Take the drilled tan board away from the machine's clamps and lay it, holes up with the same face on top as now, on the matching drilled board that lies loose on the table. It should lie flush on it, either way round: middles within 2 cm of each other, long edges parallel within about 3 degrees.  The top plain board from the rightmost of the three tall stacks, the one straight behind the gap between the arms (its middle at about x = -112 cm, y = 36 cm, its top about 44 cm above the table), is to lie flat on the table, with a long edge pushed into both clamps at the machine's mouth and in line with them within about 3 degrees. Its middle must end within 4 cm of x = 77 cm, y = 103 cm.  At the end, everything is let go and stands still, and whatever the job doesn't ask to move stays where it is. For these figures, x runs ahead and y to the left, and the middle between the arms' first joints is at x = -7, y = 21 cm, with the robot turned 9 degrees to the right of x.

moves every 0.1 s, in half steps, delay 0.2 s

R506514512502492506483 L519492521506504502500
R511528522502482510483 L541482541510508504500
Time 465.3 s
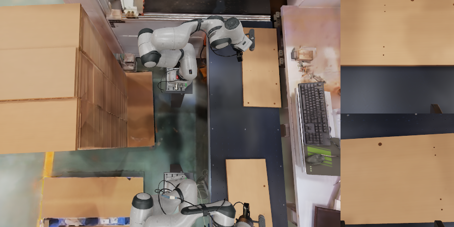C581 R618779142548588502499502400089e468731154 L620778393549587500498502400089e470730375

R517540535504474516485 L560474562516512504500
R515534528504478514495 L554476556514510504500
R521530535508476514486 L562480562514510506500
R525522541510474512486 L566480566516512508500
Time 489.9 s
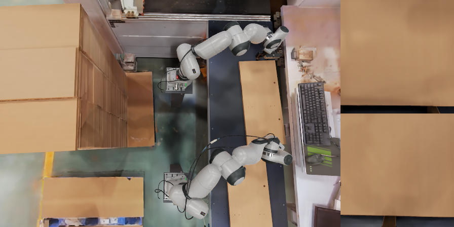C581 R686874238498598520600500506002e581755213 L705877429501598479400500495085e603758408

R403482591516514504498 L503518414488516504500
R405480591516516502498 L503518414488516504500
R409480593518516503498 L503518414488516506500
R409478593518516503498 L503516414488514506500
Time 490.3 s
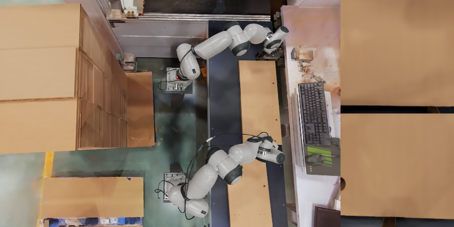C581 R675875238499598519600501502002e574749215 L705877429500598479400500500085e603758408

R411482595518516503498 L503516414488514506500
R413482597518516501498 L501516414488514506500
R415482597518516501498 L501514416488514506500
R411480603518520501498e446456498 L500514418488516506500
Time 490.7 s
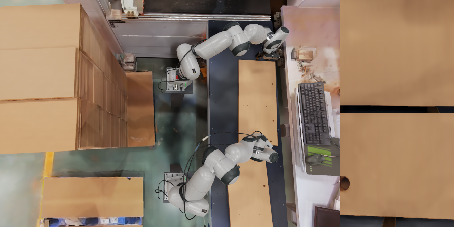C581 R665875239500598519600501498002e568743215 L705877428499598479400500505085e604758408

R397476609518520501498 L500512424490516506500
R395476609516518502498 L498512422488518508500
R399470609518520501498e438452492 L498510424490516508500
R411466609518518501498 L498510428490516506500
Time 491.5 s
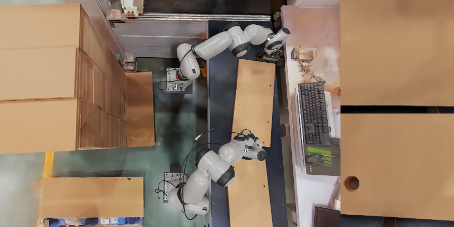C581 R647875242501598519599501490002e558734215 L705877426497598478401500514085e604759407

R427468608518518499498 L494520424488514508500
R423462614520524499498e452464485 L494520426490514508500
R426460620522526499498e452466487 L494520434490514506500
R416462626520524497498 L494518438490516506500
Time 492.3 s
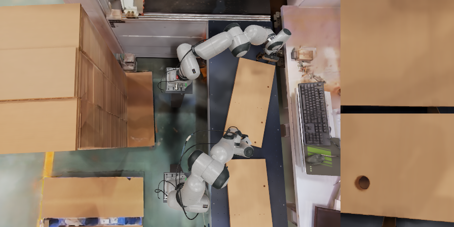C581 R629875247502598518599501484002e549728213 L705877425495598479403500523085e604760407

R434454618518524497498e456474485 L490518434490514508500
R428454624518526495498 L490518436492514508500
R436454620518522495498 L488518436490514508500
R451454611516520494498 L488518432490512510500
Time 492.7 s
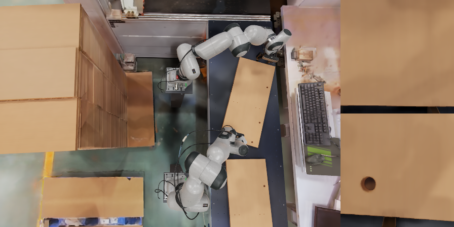C581 R619875250503598519597502477002e544726211 L705877424494598479404500528085e605760407

R463454605516520494498 L488516432490510510500
R471454601516522492498 L488514432490510510500
R473456601516522492498 L486516434490508510500
R471456603516522492498 L486516434490510510500
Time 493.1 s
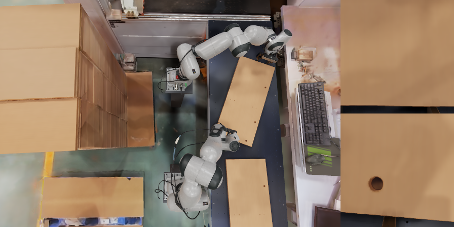C581 R607875256503598519596502473002e539724210 L705877424493598479406500533085e605760407

R471456603516520492498 L484516433490510510500
R471456603516520492498 L484516433490510510500
R473458603516520492498 L484516435490510510500
R477456607516524492498e474498499 L484514437492510510500
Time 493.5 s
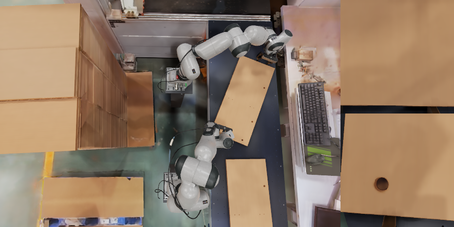C581 R597874261505598518595501468002e533723210 L705877423492598480408500538085e605760406

R472452617516526490498 L486514446492512510500
R472452619516522488498 L484514445492512510500
R478452615516520488498 L484514447492510510500
R487452612516520488498 L484516447492510510500
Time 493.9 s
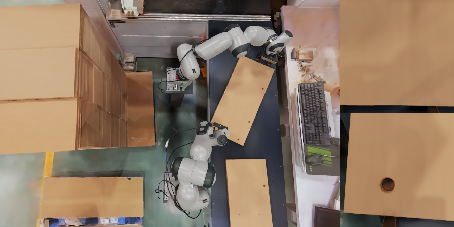C581 R588875265505598518593502463002e529722210 L704877421490597479410500543085e605761406

R493454610516520488498 L484516449494508510500
R497456610514522488498 L483516451494508510500
R499458610514520488498 L483516453494508510500
R501460612514520488498 L483516455494510510500
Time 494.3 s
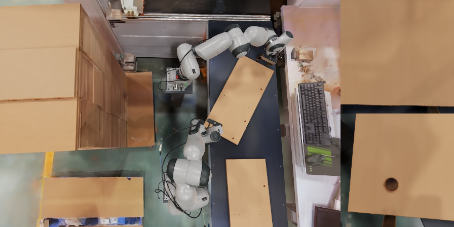C581 R578874272506598518591502458002e523722209 L704877420489597479412500547085e605761406

R505466612514520488498 L483516457494508510500
R513470608514518486498 L483520459494508510500
R521472603512518486498 L483518461496506508500
R529482585510514488498 L485516464496504508500
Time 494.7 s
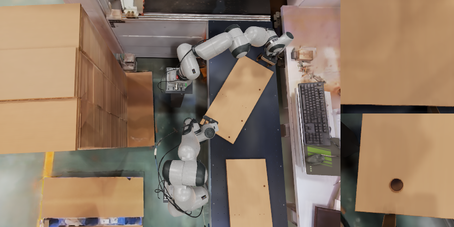C581 R570872278507598519588503453002e519722209 L703877419487597479414500551085e605761406

R528498555504514490498e479530527 L487516468496504508500
R527508537500514492498 L487514470496506508500
R523512533500514492498 L487514472496506508500
R519510533502514492498 L487516474498506506500
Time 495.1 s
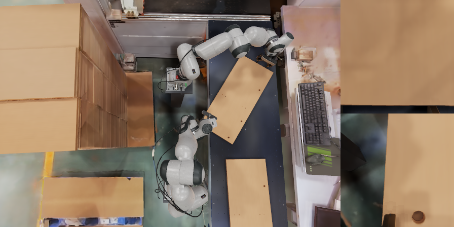C581 R568868287510597523587503451002e516723209 L703877417486597479415500552085e605761405

R519510531502512492498 L489516476498506506500
R519510531502512492498 L489516476498508506500
R519510533502512492498 L489518476498508506500
R523510531502512492498 L489516476498508506500
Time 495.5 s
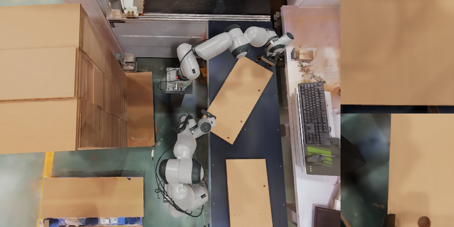C581 R567869289511597523586502450002e515724210 L702877417486597478415499553085e605761405

R525508529502510492498 L489516476498508506500
R529508525502510494498 L489516476498508506500
R529508523502510494498 L489516478498506506500
R529508523502510494498 L489516478498506506500
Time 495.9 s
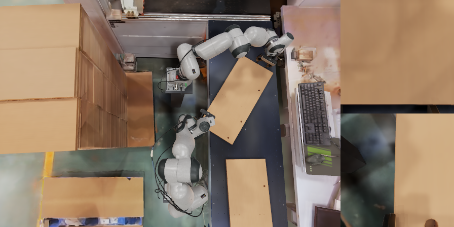C581 R566870290511597523586502449002e513725211 L702877417486597478415499553085e605761405

R500500500500500500498 L500500500500500500500
R500500500
hold
hold
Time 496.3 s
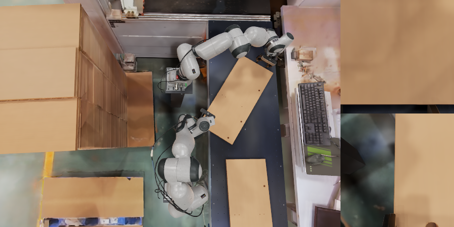C581 R566870291512597523586502448002e513726211 L702877417486597478415500553085e605761405

R504498498
R506498498
R506498498
R506498498
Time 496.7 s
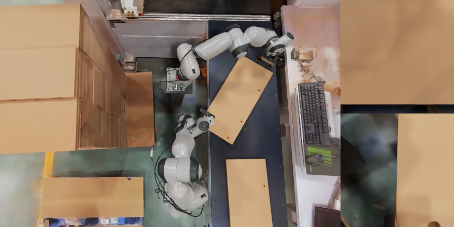C581 R566870291511597523586502449002e513726211 L702877417486596478415500553085e605761406

R506498498
R504498498
hold
hold
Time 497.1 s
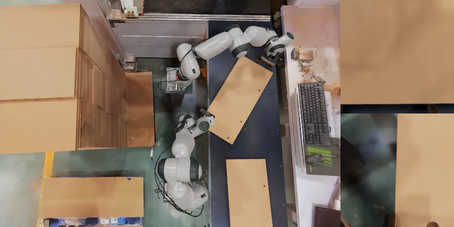C581 R566870291512597523586502449002e513726211 L702877417486596478416500554085e605761406

hold
hold
R483490475502504502498
R469484451502506502498
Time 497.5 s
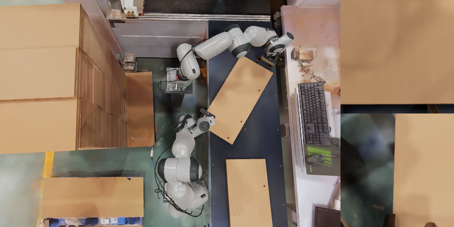C581 R566870291512597523586501449002e513726211 L702877417486597478415500553085e605761406

R462478439504506502498
R464474439510514502514
R472474443514522504500
R487478458518532509509
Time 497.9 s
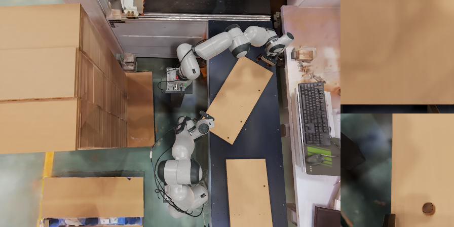C581 R564870285511597522585503447002e513723208 L702877417486597478415500553085e605761406

R501484470520538511500
R514488484524542511504
R526490493524546511507
R530492499524548511512
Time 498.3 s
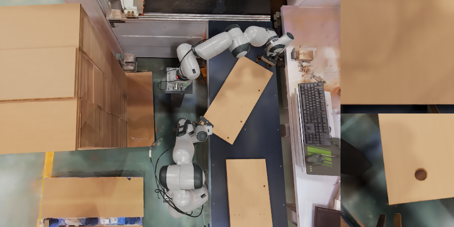C581 R560868278509596528575512435013e516719204 L702877417486597478415500553085e605761406

R534494507524548511506e520506513
R532496509524548509512e506510514
R532500509524546511507
R532504509522546511513
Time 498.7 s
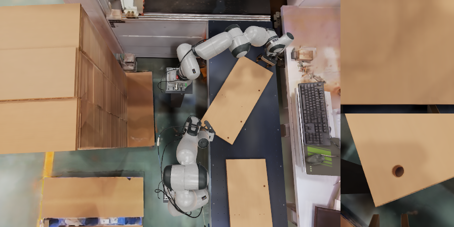C581 R563868276510592537555526421026e520719204 L702877417486597478415499553085e605761406

R534508507522548511507
R530512505520548509513
R528516501518548509507
R528518497516546508513
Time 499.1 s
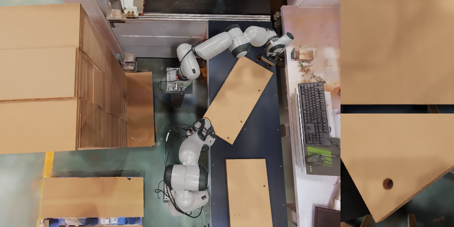C581 R567866277513587547532541415041e520718204 L702877417486597478415499553085e605761406

R528520493516546510507
R528520489518548511513
R528520485518548513507e445528520
R527520483518550513512e435532520
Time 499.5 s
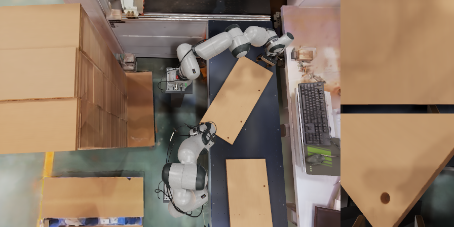C581 R570867278519583553508552415055e518720205 L702877417486597478415499553085e605761406

R524520485518550515506
R520522487516550514512
R524524489518548515507e381570526
R528526493516544512511e365588528
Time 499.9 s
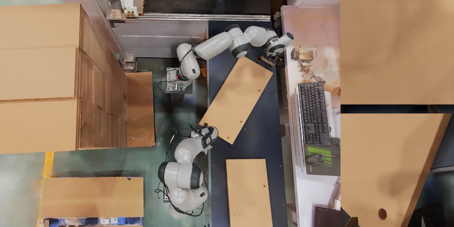C581 R574867277526578557485561423068e512722206 L702877417486597478415499553085e605761406

R526532497514540508505
R520532499506528504505
R522530501502520500500
R526524507502514498500e423580520
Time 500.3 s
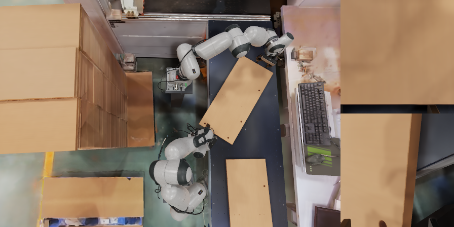C581 R576869276531575558465566433080e500729208 L702877417486597478415499553085e605761406

R528518513502512498500e431576518
R524518513500510498500
R518522513498506498500
R516522512498506498500e442574512
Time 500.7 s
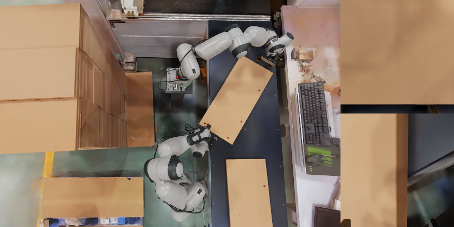C581 R578872276533574558461567437080e492736211 L702877417486597478415499553085e605761406

R514518508e450562508
R512514506
R510510504
R510506504
